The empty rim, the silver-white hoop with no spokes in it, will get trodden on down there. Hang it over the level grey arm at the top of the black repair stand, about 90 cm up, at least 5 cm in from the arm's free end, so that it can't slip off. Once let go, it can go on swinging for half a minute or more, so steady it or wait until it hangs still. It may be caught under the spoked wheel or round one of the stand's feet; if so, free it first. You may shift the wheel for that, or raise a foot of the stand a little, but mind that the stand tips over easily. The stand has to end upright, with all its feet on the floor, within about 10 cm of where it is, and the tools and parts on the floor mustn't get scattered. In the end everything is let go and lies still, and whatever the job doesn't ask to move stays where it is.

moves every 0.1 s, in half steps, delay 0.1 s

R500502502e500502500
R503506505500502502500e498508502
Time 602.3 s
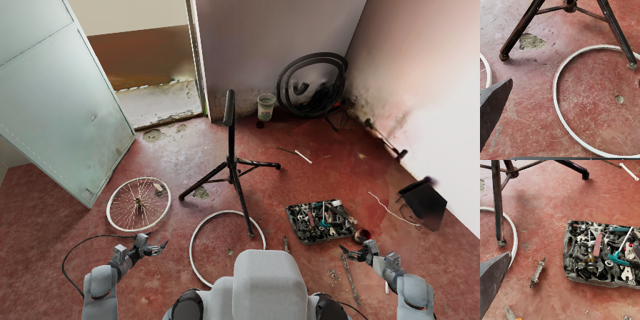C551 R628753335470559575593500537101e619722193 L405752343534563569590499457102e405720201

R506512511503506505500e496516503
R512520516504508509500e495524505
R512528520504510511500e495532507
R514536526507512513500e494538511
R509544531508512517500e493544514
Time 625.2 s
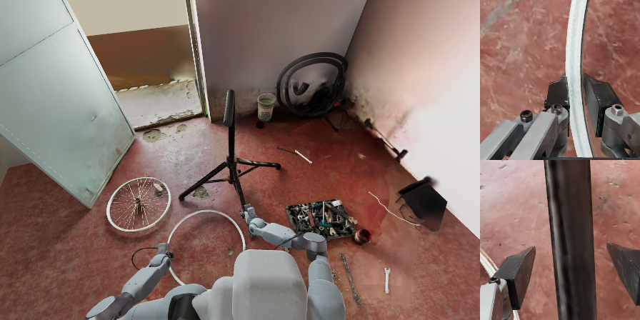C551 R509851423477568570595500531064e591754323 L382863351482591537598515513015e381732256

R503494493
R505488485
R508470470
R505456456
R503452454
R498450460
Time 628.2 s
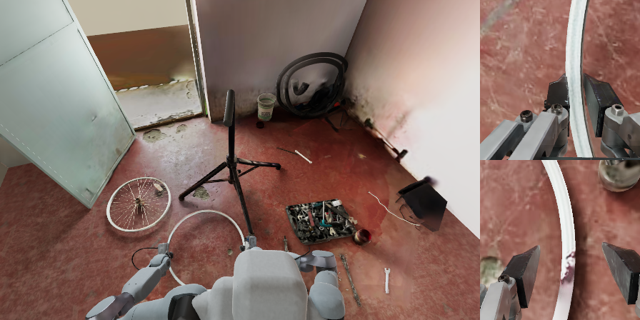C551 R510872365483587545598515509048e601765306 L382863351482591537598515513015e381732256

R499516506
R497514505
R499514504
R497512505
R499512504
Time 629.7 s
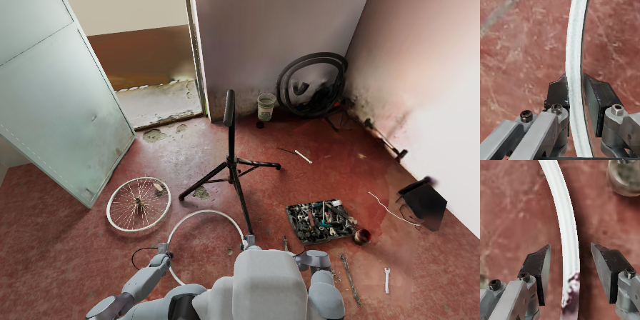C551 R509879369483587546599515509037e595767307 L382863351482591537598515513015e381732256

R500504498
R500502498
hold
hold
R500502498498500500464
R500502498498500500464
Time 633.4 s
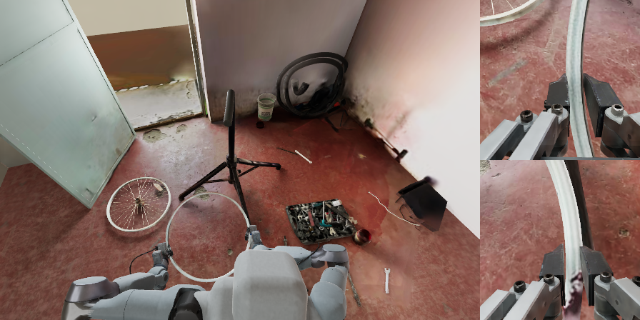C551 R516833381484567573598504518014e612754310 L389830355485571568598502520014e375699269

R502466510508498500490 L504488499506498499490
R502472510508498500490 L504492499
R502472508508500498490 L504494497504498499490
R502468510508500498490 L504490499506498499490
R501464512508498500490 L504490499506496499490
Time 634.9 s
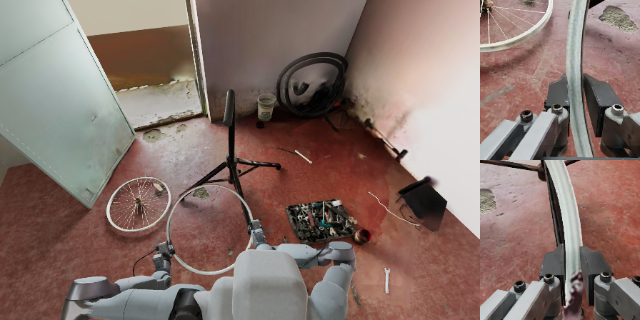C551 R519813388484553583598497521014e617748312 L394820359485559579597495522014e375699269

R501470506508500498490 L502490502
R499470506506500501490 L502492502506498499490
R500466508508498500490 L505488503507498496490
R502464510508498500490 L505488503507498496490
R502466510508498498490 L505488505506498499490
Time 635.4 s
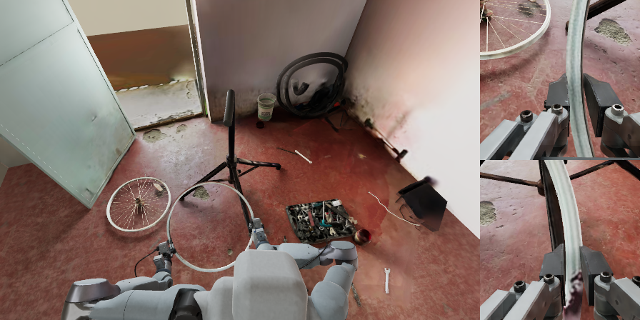C551 R520807390484548586598495521014e619746312 L395817360485554583597492523014e375700268

R502464508508500498490 L507488503506498499490
R502462510510500498490e507500494 L507486505506498499490
R502470508508498500490e507502492 L505490503505498497490
R501472506506498501490 L505492503505498497490
R501468506508500500490 L505490503506498499490
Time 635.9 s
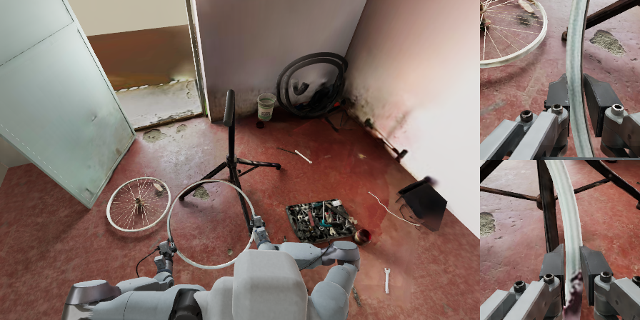C551 R522800391484544589597492522014e620745311 L397813361485550585597490523014e375701267

R502462508508500500490 L505486505508498498490
R502462510508498500490 L507486505507498496490
R502462510510498500490 L507486505505498497490
R502462510510498500490 L505486505506498499490
R499470506506500499490 L505490503506498499490e503524456
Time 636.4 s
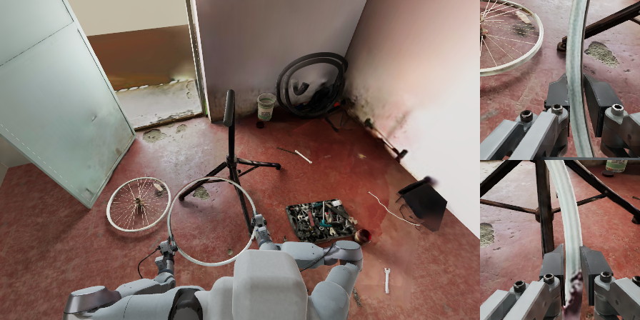C551 R523793393483538591597489522014e622743311 L399810363485545588596487523014e375704262

R499468506506500499490e503502493 L505492503505498497490e507530443
R500464508508498500490e506504491 L503488505507498496490
R502462508511498502490 L506484507508498498490
R503464505508500500490 L506486507508498498490e512532449
R501464506508500500490 L508486507505498497490e517540437
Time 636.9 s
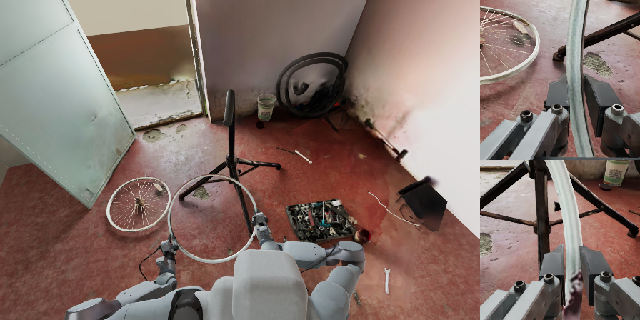C551 R524787395483534593597487522014e624742310 L400807364485540590596485523014e376709253

R500460508510498500490 L506484507507496496490
R500466508508498500490 L504484507508498498490
R501468506506498501490 L506488507506498499490
R501464506508500500490 L506486507505498497490e525542444
R500460508510500500490e505502493 L506484509507498496490e534552429
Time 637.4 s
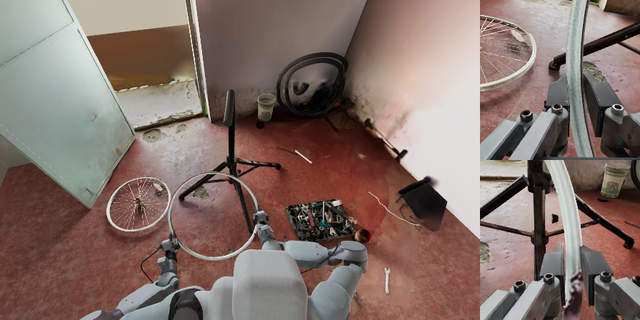C551 R525780396483529594596485522014e626740309 L402803366484535592596483523014e379717243

R500460508510498500490e505502493 L504482507510496498490
R504462507508498500490 L506480511508498498490
R501464506508498500490 L506484509507498496490e529536461
R499466506508498500490 L504486507507498496490e535544452
R499466506508500500490 L504484507508498498490
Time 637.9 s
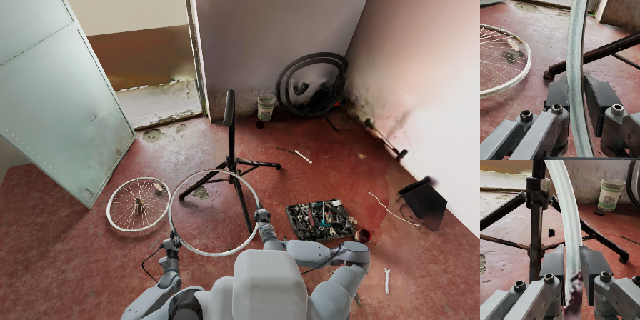C551 R527773398482523596596482522014e627739308 L404800368484530594595479523014e386727232

R501464506508500500490 L505480513508498498490
R502460508508498500490 L507482513508498498490e526532476
R502460508508498498490 L508484511507498496490e533538471
R499458506510498500490e505500495 L506482511507498496490
R500458508510498500490e505502493 L505478513508500498490
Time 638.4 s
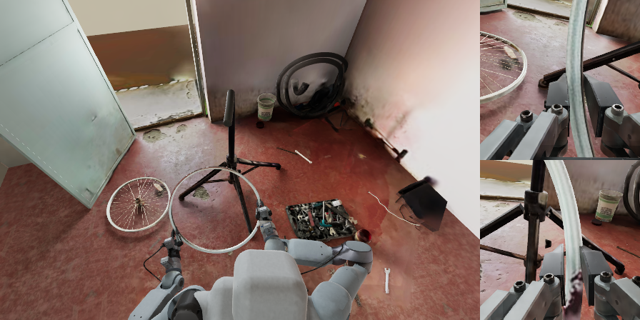C551 R528766400482517597595479522014e629737308 L405797370483525595595477523014e392735226

R501470504506500501490 L504484509506500499490e523526483
R506442511514498499490 L514472519514498497490e535546482
R512412518522498497490 L521454532522496495490
R513396524524498497490 L525444542523498493490
R511398522523496495490 L525448542521498494490
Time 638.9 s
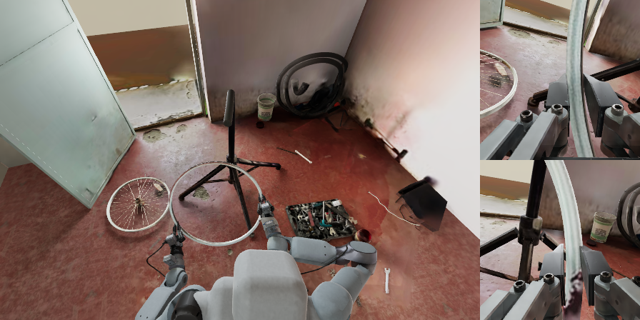C551 R530753403481507598595475520014e631734307 L409789375482514597594472521014e398744225

R513398524523496495490 L528446545521498494490e551570508
R513398524523498495490 L528446547521498494490e560576512
R511396524524498497490 L527444552523498493490
R513398524522498497490 L528442555523498493490
R514400528522498495490 L528442557521498494490
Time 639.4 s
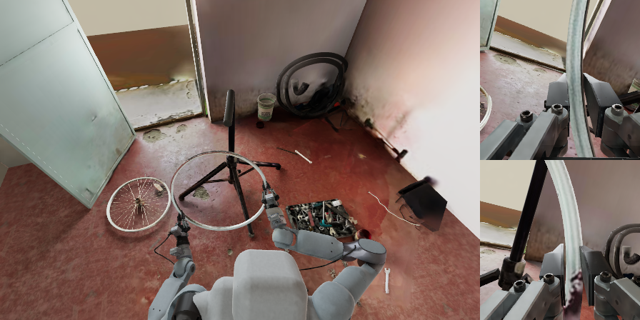C551 R533732408479491597593467517014e635727307 L414778386480498598592465518014e407757229

R514400528522498495490 L529440559519498494490e549560547
R514402530522498495490 L530440563519500494490e554562554
R515402532520498496490 L530440567521500494490
R515402534520500496490 L531436569521500494490
R515404534520500496490 L531436571519500494490
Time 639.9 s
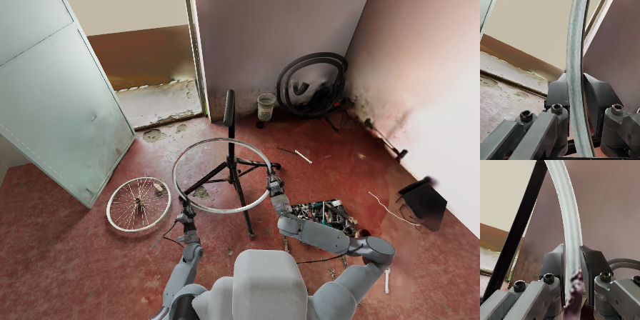C551 R538707417476475594591459512014e638719307 L422763403478481596590457512015e419772244

R515406534520500496490 L531436571519502494490
R515406534520500496490 L533436571519502494490e558536580
R514416530518498496490 L530442563517500494490e560532571
R511426524518498496490 L526448556515500495490
R505448515512500498490 L518462539511502496490
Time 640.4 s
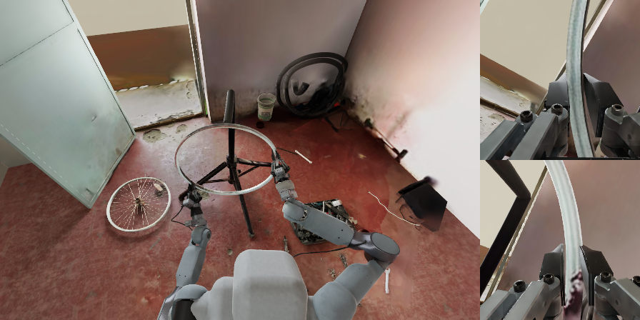C551 R542686425475462589589454506014e638713309 L429749420477469592587452505015e430781262

R502464510508500498490 L513474524508502498490
R498478502 L508486509
R498486498 L507492503e515506503
R495490497 L504494499e514504499
R495490497 L504494499
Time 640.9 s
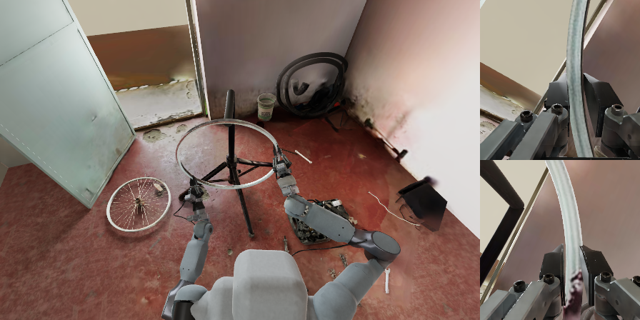C551 R543681427474459588588453504014e638712309 L431746424477465591587451503014e433782269

R495490497 L504494499
R498492498 L504494499
R498492498 L504494499
R498496498 L504496499
L504496499
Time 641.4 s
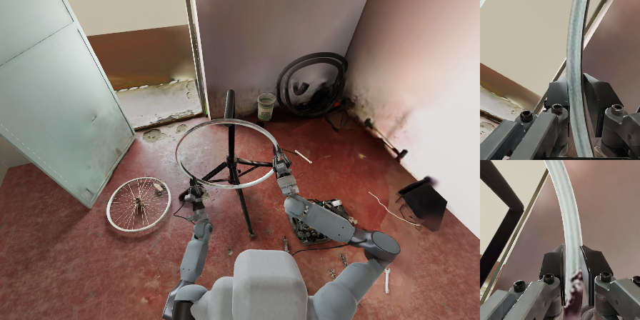C551 R543680427474458587588453503014e637712309 L431745424477465591587450503014e434782269

hold
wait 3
R500502508 L502500512
R500502518 L501502524
R501504524500502500490 L501502533
R499504523 L501504533500502500490
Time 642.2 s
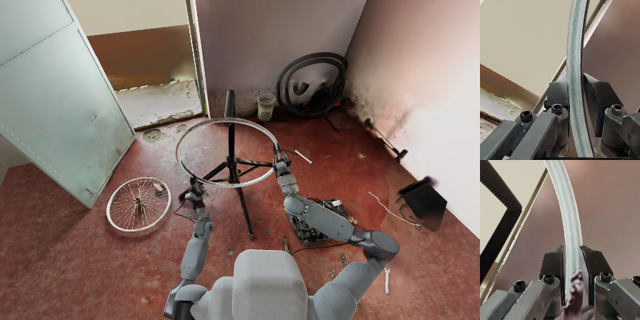C551 R543680429475458587588453503014e637712310 L431745427477464591587451502014e434782271

R499504523 L500506531
R501504522500502500490 L500506531500502500490
R500504520 L500506531
R501504522 L500506531498502500490
R501504522 L500506531
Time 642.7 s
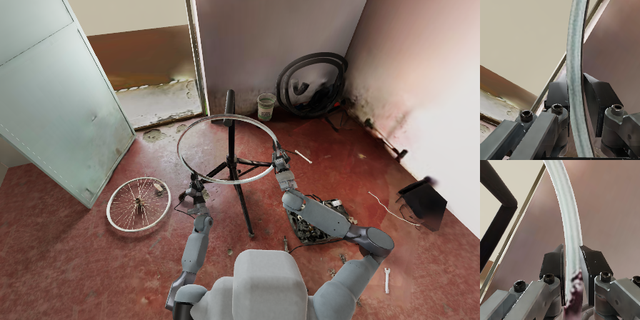C551 R544680435476457587589453501014e634713314 L431745434479464591587451501014e435781278

R501504522500502498490 L500506531500502498490
R499504523 L501506533
R499506523 L499506533500502500490
R501506522500502500490 L498506531
R499506523 L498506529
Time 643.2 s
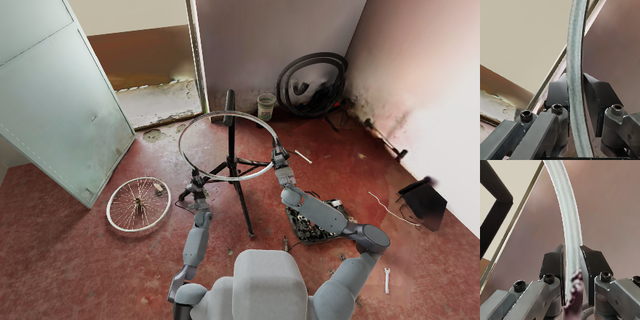C551 R544681440478457588588453500014e632713317 L432746442481464591587450499014e436780285

R501506522 L500506531498502500490
R501506522498502498490 L501508533
R501506522 L498506531
R499506523500502500490 L498508531500502498490
R501508522 L498508531
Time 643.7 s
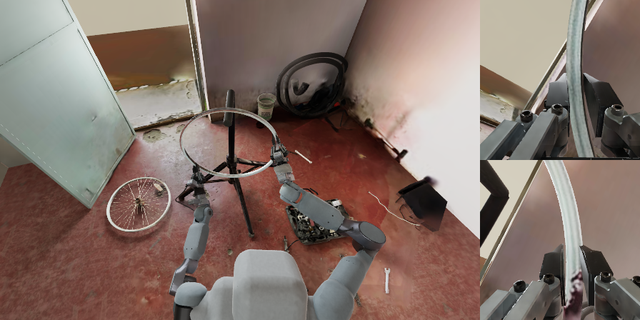C551 R544681446479457588588453498014e629713319 L432746449482464592587451497014e437779291

R501508522 L498508531
R503510522498502498490 L500508531
R500510520 L498508529500502500490
R498510519500502500490 L498508527
R500510518 L497508525
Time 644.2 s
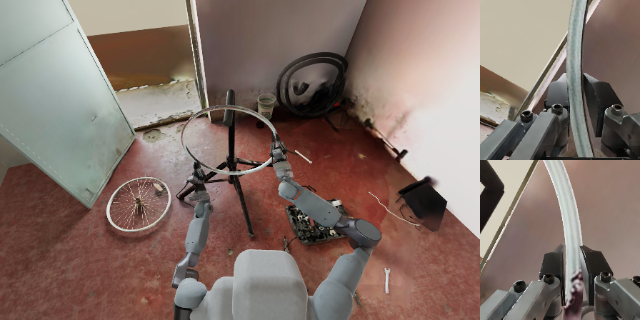C551 R544682451480457588588453497014e626714322 L432747456484464592587450496014e439777298

R501510516 L499510525
R501510514 L501510522
R499510513498502498490 L498510519498502498490
R499510513 L497508517
R498508511 L497506515
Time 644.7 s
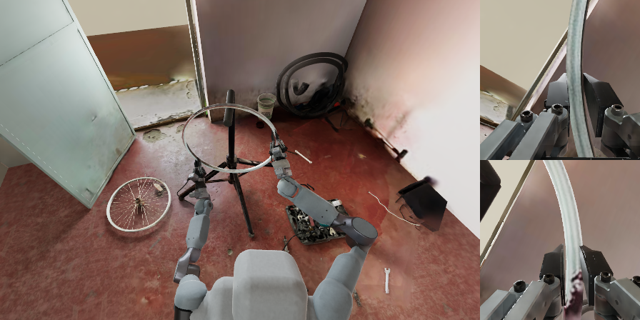C551 R545683454482457588588453496014e624714324 L433749461485464592587450495014e441775303

R500506510 L497504515
R500506508 L499506513
R498506509 L496504511
R497508505 L495508507
R496512503 L497510505
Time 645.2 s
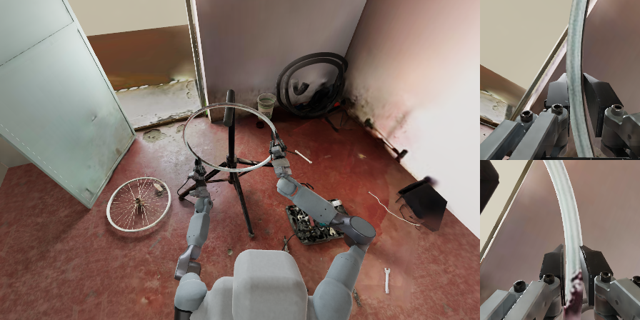C551 R545684457482457589588453495014e623714325 L433749464485464592587450494014e441774305

R498514500 L496512503
R498516500 L496514503
R498516500 L496514503
R498516500 L496514503
R498514500 L496512503
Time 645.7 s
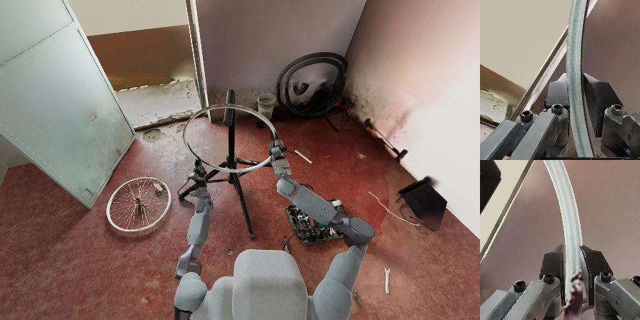C551 R545686457482457589588453495014e622715325 L433752464485464592587450494014e442774306

R498514500 L497512505
R498516500 L497512505
R498512500 L496510503
R498510500 L496506501
R498508500 L496506501
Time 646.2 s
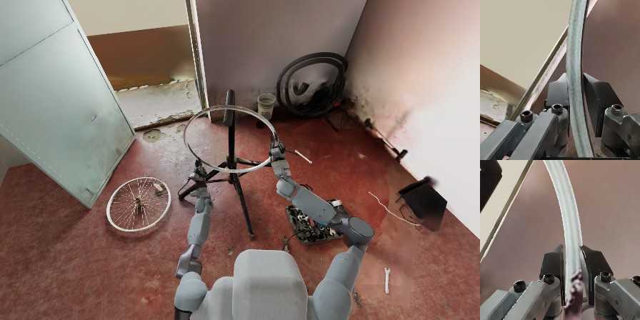C551 R545688457482457589588453495014e622716325 L433753465485464592587450494014e443773306

R498508500 L496506501
R498508500 L496506501
R498508500 L496506501
R498506500 L496504501
R498506500 L496504501
R498506500 L496504501
R498506500 L496504501
R498506500 L498504500
R498504500 L498504500
R498504500 L498504500
R498504500 L498504500
R498504500
R498504500
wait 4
R500502500500500500514 L500500500500500500514
R500500500500500500512 L500500500500500500511
R502498500500500500509 L500500500500500500508
R510486500 L506490499
R510486500 L506488499
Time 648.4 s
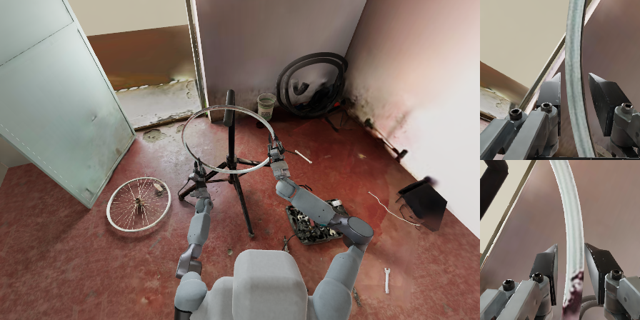C551 R543690457481458589588452497024e622716325 L432755465484465592586450496024e443773306

R510486500 L504490499
R510486500 L502494500
R508488500 L502496500
R504492501
R502496500
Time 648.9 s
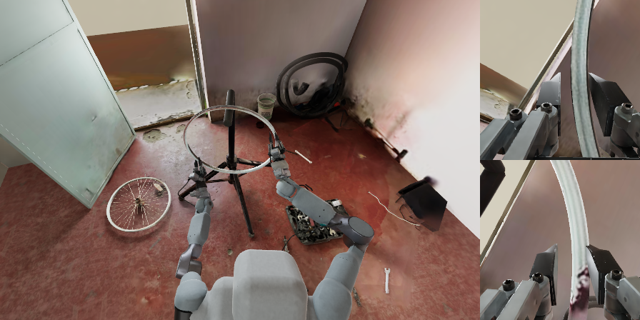C551 R544689457481458589588453496024e622716325 L432754465485464592586450495024e443773306

hold
hold
R500498500500500500510 L500500500500500500510
R500498500500500500510 L500500500500500500510
R500500500500500500507 L500500500500500500507
hold
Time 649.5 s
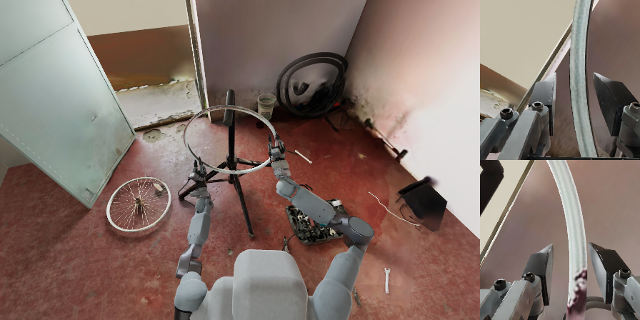C551 R545688457481457589588453496033e622716325 L432754465485464592586450495033e443773306

hold
hold
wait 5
R500494490500500500540 L500492490500500500540
R500488480500500500540 L498486480500500500540
R496468452500500500535 L496470450500500502535
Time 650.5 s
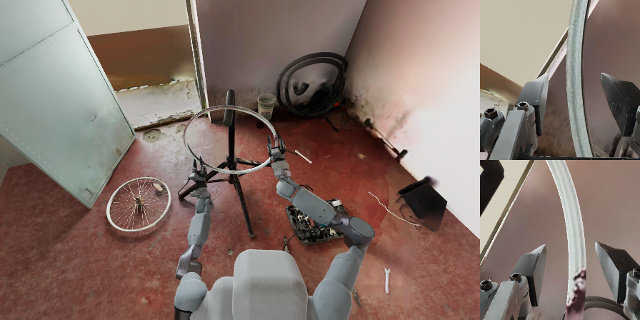C551 R545688456481458589588453496055e623715324 L433752463485464592586450495055e442774304

R493450428500500500516 L493456428500500502516
R488438413502498502506 L496444415502502500506
R485438407 L498438411
R485440407 L497438409
R485438407 L497438409
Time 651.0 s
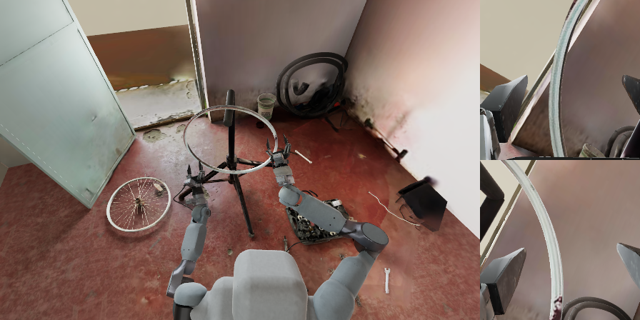C551 R545677438483458589588453495080e631712318 L431742445485465592586450495080e434779288

R488460443 L501460445
R491484477 L502482481
hold
hold
hold
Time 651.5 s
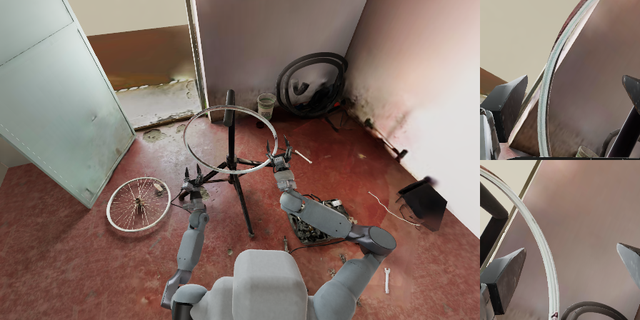C551 R543670428482457588588453496080e634710314 L431735436485463592586450494080e430779280

hold
hold
hold
hold
hold
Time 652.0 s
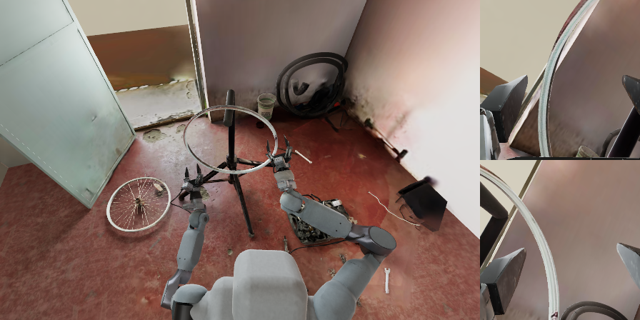C551 R543670428482457589588453495080e634710314 L431735436485464592586450494080e430779279

hold
hold
hold
hold
hold
